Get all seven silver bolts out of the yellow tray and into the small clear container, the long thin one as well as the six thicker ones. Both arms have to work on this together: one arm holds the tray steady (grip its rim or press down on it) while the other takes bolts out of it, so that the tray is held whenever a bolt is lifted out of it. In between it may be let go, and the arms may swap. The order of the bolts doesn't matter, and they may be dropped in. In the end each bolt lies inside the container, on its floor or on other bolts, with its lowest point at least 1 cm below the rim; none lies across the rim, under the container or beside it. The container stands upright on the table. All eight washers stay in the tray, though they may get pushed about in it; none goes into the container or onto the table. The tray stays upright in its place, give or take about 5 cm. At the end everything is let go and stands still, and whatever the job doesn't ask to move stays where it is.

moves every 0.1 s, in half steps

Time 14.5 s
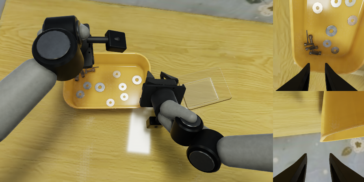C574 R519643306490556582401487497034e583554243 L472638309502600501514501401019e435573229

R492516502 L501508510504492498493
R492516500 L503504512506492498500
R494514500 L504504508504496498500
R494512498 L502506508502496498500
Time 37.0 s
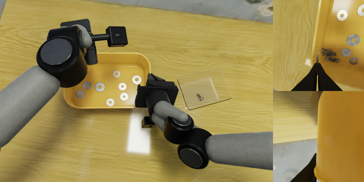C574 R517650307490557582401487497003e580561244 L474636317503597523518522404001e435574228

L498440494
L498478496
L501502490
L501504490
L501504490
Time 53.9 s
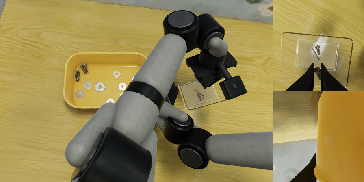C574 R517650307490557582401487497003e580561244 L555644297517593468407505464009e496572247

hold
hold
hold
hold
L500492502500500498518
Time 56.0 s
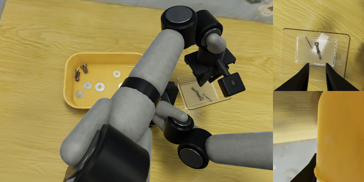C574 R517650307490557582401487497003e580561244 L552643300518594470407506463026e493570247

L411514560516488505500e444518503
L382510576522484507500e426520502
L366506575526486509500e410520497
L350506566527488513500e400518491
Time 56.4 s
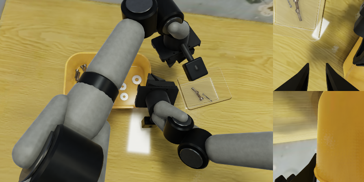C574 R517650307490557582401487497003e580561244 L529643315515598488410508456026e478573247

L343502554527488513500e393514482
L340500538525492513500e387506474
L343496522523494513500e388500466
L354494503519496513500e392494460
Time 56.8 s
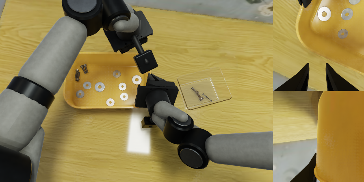C574 R517650307490557582401487497003e580561244 L499640323505599509412509454026e457574242

L369494485517500513500e398486455
L383494474513502513500e408482451
L400496465509502510500e420478452
L420496462506502508500e432476454
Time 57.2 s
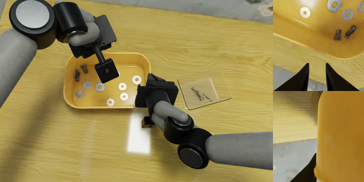C574 R517650307490557582401487497003e580561244 L477637319497598519410506457026e439570233

L438500459504502506500e446478459
L458500468502502504500e462484468
L475504475e477490479
L493508486e490498491
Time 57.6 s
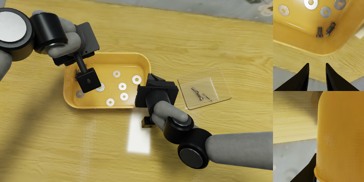C574 R517650307490557582401487497003e580561244 L469636314494597522410504457026e433567228

L503508490
L504508492
L504508492
L504508492
L504508492
L504506494
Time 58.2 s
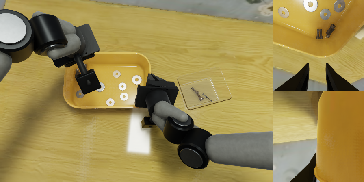C574 R517650307490557582401487497003e580561244 L469637314494598521410504457026e432567228

L502502496
hold
hold
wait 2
L500514500
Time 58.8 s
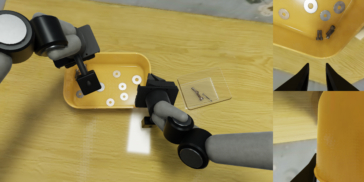C574 R517650307490557582401487497003e580561244 L470637313495598521409504458026e432567227

L500524500
L500532500
L500532502
L500532502
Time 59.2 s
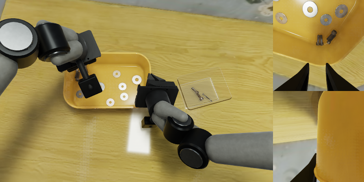C574 R517650307490557582401487497003e580561244 L470643313496598520409505458026e433570228

L500530504
L502528502
L502526502
L502522502
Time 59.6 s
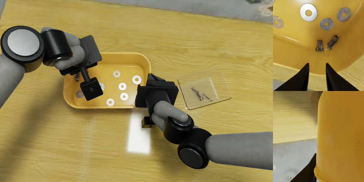C574 R517650307490557582401487497003e580561244 L470648313496598520409505458026e434572228

L500522502
L500520504
L500518502
L500514502
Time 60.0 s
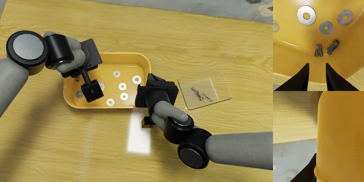C574 R517650307490557582401487497003e580561244 L470651313496598520409505458026e435574228

L502512504
L500512504
L500512504
L500510504
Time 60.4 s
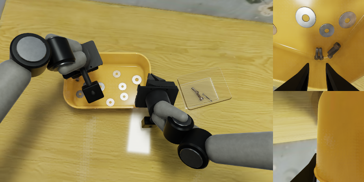C574 R517650307490557582401487497003e580561244 L470654313496598520409505458026e436575228

L500510504
L500508504
L500508504
L500508504
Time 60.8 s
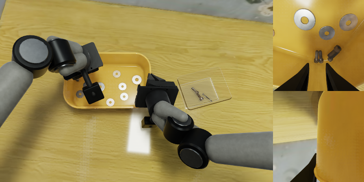C574 R517650307490557582401487497003e580561244 L470656313496598520409505458026e436576228

L500510504
L500510504
L500510504
L500508506
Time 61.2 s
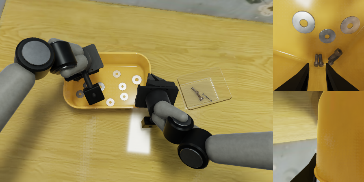C574 R517650307490557582401487497003e580561244 L470658312496598520409504458026e437577229

L500506506
L500502506
L500500506
L498500506
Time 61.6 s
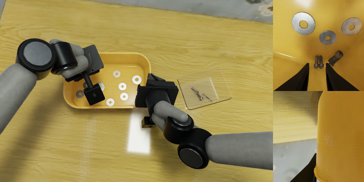C574 R517650307490557582401487497003e580561244 L470658313495598520409504458026e437578229

L498500506
hold
hold
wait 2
L500502502
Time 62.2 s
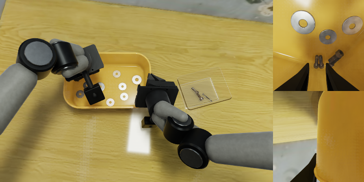C574 R517650307490557582401487497003e580561244 L470659313495598520409504458026e437578229

L500506500
L500508500
L500510500
L502506502
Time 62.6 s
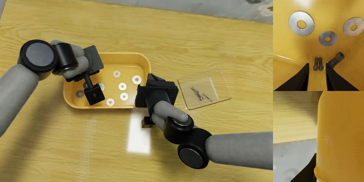C574 R517650307490557582401487497003e580561244 L470660313495598520409504458026e438579229

L502506500
L500508500
L500510500
L500510500
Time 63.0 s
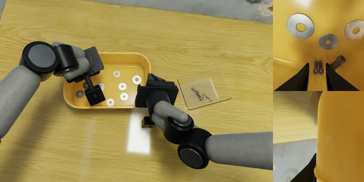C574 R517650307490557582401487497003e580561244 L470662313495598520409504458026e438579229

L500508500
L500508500
L500508500
L500504500
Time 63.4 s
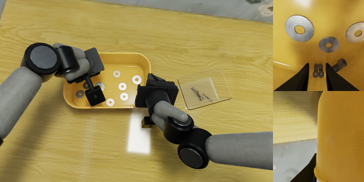C574 R517650307490557582401487497003e580561244 L470663313495598520409504458026e439580229

L500504498
L500506496
L500508496
L500500500
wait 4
L500502500
L500504498
L500502498500500500474
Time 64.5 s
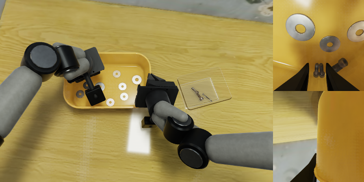C574 R517650307490557582401487497003e580561244 L470663313495598521409504458019e439580230

L500502498500500500474
L500502498500500500488
L500502498500500500489
L500502498500500500489
L498502498500500500489
L500484498
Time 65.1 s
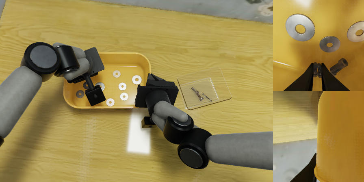C574 R517650307490557582401487497003e580561244 L470663313495598521409505458012e439580229

L500466498
L496434498
L494408502
L492394508
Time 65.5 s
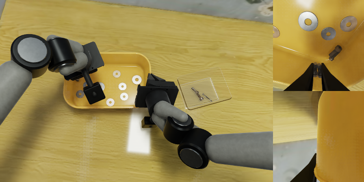C574 R517650307490557582401487497003e580561244 L471651312497598520409505458012e435575228

L492396506
L490402501
L492402502
L492436502
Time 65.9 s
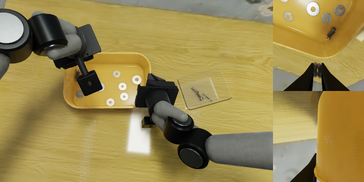C574 R517650307490557582401487497003e580561244 L471633312496598520409505458012e431566227

L494474502
L494496500
L496496498
L496496498
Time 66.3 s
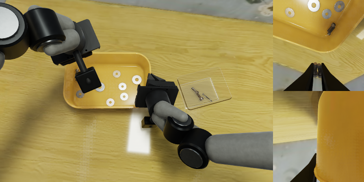C574 R517650307490557582401487497003e580561244 L470631313496598521409505458012e431564227

L496498498
hold
hold
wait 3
L504500504e504502502
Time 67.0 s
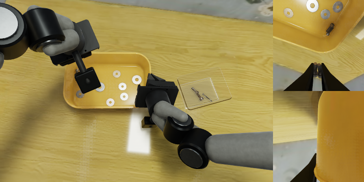C574 R517650307490557582401487497003e580561244 L470631313495598520409504458012e432565227

L515506511498498498490e513508513
L535512522496496496490e529516524
L559518529494494492490e544524536
L580520534493492488490e560528543
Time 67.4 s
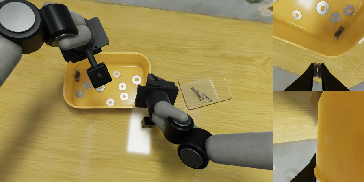C574 R517650307490557582401487497003e580561244 L477635316497599517411505454012e438568232

L598524533489492487490e574530550
L617526524485494487490e588530551
L638526513483496485490e600526549
L650528500479496485490e608520544
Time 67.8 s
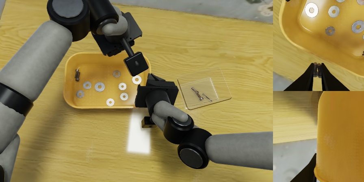C574 R517650307490557582401487497003e580561244 L498640320504600505415506448012e454572241

L657528482475498485490e616514538
L666520466473500485490e617506530
L665516450471502486490e617498522
L659510440473504489490e611492514
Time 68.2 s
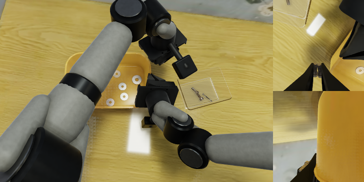C574 R517650307490557582401487497003e580561244 L528646313512598485415503447012e476573247

L646504431474506491490e600488505
L626496430476508493490e588486501
L601494437480508495490e572486498
L577494450484506497490e554488497
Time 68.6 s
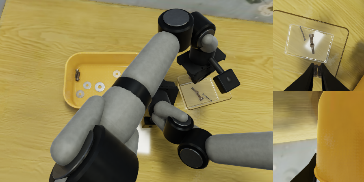C574 R517650307490557582401487497003e580561244 L550646300515594470413498450012e491571247

L546496468490504497490e534492496
L519500485e514496499
L504504494
hold
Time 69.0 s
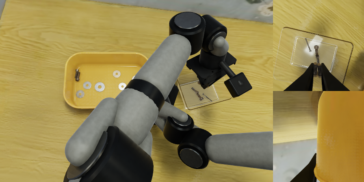C574 R517650307490557582401487497003e580561244 L554645298516593467413497451012e495570247

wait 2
L502494498500500500514
L502484500500500500507
L500486506502498500505
L498494508e506482500
